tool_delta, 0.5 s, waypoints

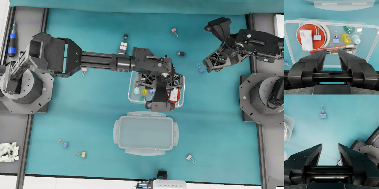R 279 843 315, 0 100 -1, 92 0 38, 36. L 53 882 249, -5 100 0, -100 -5 6, 27. Camera 969, 0 97 24, 100 0 0

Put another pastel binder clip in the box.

R500500500500500500501 L602602488504501433499
